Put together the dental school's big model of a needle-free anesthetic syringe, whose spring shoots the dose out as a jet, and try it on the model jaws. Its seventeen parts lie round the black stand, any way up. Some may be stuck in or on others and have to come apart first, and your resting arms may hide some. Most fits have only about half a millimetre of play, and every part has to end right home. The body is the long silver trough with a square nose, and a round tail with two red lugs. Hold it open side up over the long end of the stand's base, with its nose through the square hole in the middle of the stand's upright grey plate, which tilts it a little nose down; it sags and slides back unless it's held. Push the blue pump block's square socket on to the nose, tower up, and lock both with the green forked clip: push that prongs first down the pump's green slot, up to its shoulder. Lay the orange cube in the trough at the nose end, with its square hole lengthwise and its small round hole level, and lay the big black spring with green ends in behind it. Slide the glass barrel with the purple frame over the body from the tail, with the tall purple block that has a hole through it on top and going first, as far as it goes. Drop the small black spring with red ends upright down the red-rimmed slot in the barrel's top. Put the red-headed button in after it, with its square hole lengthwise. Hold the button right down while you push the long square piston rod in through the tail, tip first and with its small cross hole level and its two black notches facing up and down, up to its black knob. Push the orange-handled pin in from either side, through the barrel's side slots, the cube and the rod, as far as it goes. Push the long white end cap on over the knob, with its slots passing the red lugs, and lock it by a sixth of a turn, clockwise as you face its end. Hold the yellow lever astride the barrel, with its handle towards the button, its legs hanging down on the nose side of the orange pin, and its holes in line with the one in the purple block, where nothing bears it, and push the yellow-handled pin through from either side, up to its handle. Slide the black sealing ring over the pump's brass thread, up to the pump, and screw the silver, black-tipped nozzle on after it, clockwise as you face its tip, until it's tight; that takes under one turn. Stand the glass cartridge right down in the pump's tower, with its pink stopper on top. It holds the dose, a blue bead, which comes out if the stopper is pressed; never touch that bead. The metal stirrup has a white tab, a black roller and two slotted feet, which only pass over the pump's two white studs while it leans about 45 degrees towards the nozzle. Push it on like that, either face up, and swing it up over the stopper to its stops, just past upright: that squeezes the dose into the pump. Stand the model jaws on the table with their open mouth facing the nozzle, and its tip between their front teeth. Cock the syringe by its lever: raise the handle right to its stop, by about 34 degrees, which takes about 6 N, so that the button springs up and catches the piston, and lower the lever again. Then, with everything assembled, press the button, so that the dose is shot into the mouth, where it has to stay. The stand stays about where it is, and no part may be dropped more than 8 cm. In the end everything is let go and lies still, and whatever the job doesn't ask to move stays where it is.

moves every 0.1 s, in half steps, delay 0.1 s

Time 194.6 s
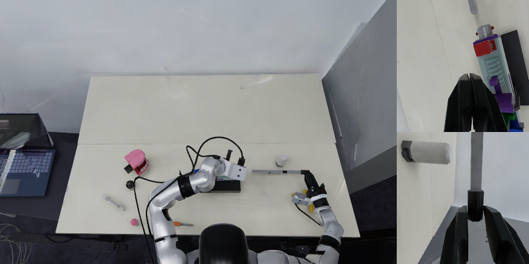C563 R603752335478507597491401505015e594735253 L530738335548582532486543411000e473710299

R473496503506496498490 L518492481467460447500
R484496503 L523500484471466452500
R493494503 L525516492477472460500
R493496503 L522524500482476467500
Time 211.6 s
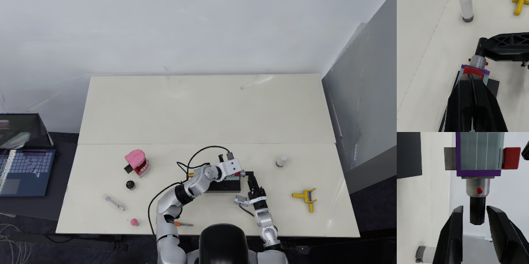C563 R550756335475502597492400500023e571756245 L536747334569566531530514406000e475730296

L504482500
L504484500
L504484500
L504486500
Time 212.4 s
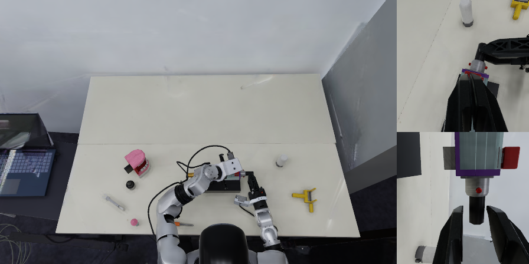C563 R550756335476502597492400500023e571756245 L537745334570564532529515406000e475730296

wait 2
R500500489 L485494489500502500532
R498500479 L469486478498504501532
R495500467 L447486457500508500522
R492498465 L439490437497512497505
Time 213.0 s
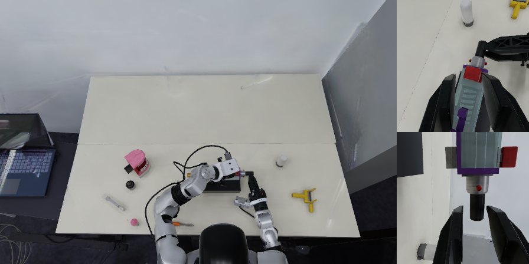C563 R550756332476502597492400500023e571755242 L532742332571564531527516405030e469730294

R491498469 L426506412497524493500
R494498474 L419520395498532490500
R496498484 L412538394498536494500
R496500491 L413544398497538499500
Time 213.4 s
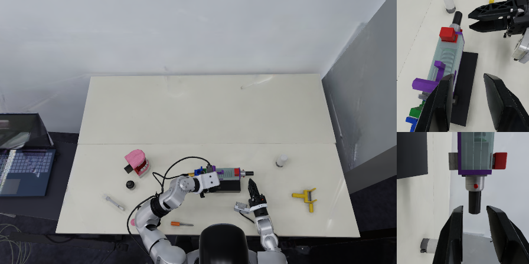C563 R550756328476502597492400500023e571754238 L515747316576563519515511402031e454733282

R497500497 L407550413496532506500
R497502497 L400554423495528513500
R497504497 L394554440496520517500
R497504497 L393558447495514519500
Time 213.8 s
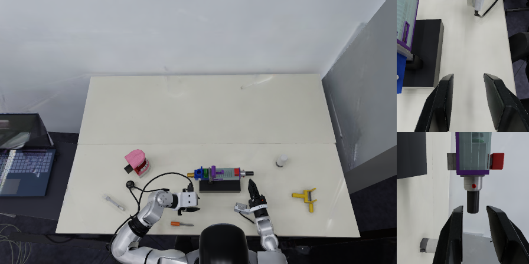C563 R549756328476502597492400500023e570754238 L497758301573568503499505400031e441732262

R497502497 L402554459496508517500
L411552464498506516500
L429548471498504512500
L441548473498502512500
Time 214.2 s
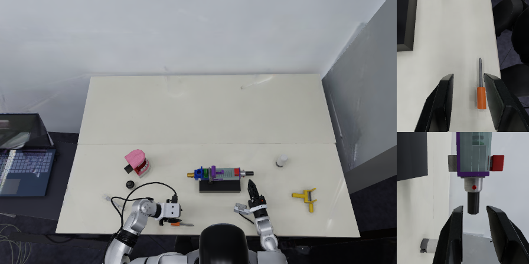C563 R549756327475502597492400500023e570754238 L482768294567574498495502400031e438729251

L456540477499502507500e497488482
L469536478e497488488
L483522485
L493514488
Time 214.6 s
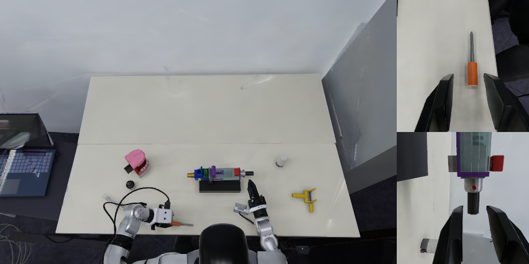C563 R549756327476502597492400500023e570754238 L476773291565576498493502400031e438728248

L494508492
L496508491494498502500
L496508491494498502500
L494508492494498502500
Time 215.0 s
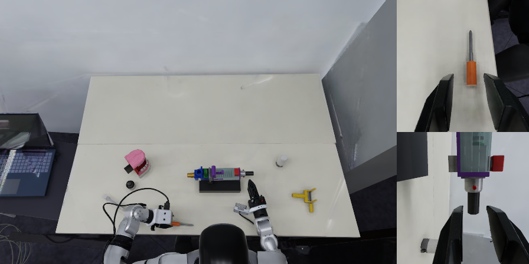C563 R549756327476502597492400500023e570754238 L476774291565576497493502400031e438728248

L497506493
L498504496
hold
hold
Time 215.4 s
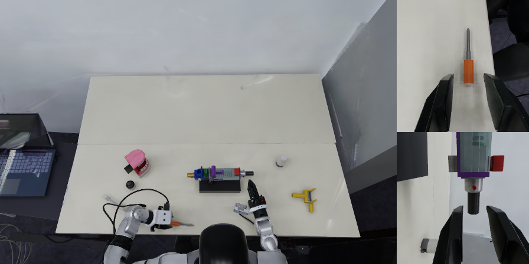C563 R549756327476502597492400500023e570754238 L476774290565576496494500400031e438727248

hold
hold
L508514499
L515526500
L515524500
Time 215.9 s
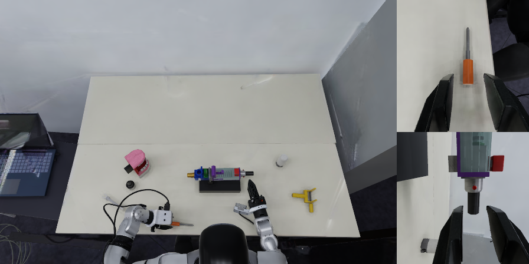C563 R549756327476502597492400500023e570754238 L476776290564577496494500400031e438728248

L514522498
L513520499
L513520499
L508514499
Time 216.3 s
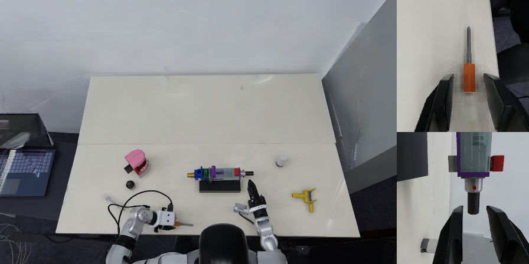C563 R549756327476502597492400500023e570754238 L478780290564577496494500400031e439731248

L508512499
L511512500
L512514502
L511514500
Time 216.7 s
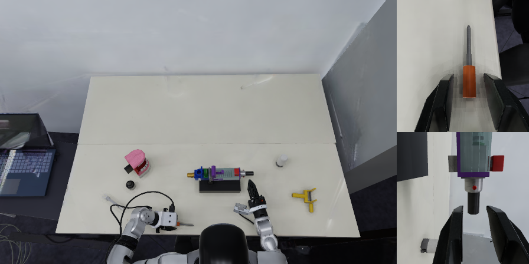C563 R549756327476502597492400500023e570754238 L480782290564577496494500400031e440733249

L508510499
L506504500
L504502500
L504500500
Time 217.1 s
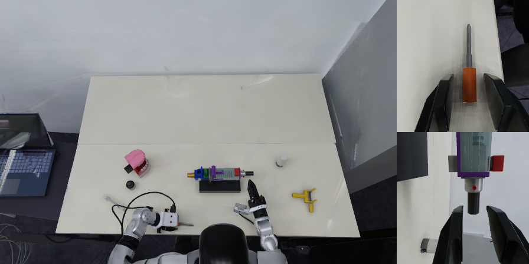C563 R549756327476502597492400500023e570754238 L480783290564577496494500400031e440734249

L504500500
L504500500
L504498500
hold
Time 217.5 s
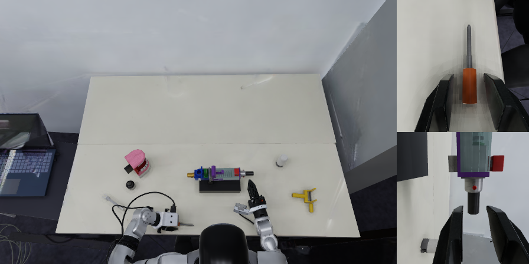C563 R549756327476502597492400500023e570754238 L480783290564577496494500400031e440734249

hold
L502500499500500500469
L500500500500500500469
L500500500500500500482
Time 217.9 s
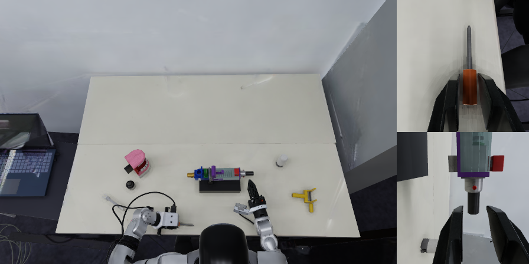C563 R549756327476502597492400500023e570754238 L481783290564577496494500400013e440734249

L500500500500500500488
L500500500500500500488
L500500500500500500488
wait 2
L500490500
L500478500
L500470500
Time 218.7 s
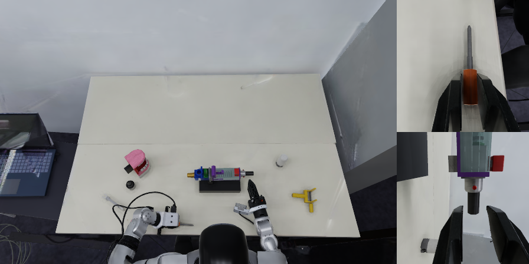C563 R549756327476502597492400500023e570754238 L481782290564577496494501400013e440733249

L497468499
L499478498
L499488498
L500496500
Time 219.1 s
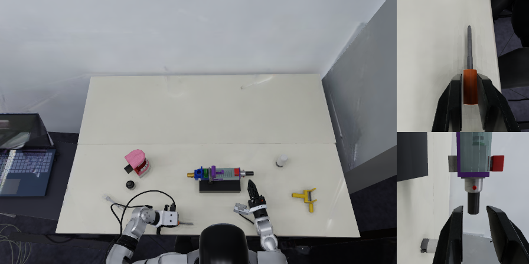C563 R549756327476502597492400500023e570754238 L481778290564576497494501400013e439731248

hold
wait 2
L513488501494494496490
L529476503489486489490
L553464508483474479490
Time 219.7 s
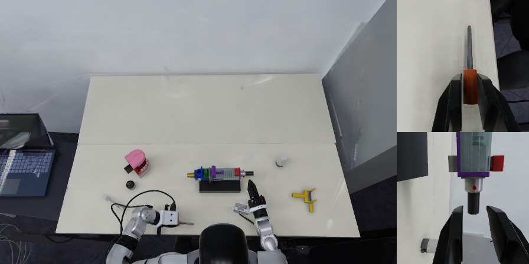C563 R549756327476502597492400500023e570754238 L483776290566575496497497400013e439731249

L566458511476466473490
L584454519467456464490
L592452522462452457490
L593460530456448453490
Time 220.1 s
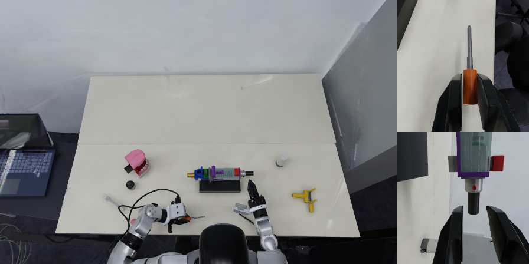C563 R549756327476502597492400500023e570754238 L496768294580559504519480404013e442736252

L589466536454446452490
L561476531450446454490
L535484520448446455490
L516488517452446457490
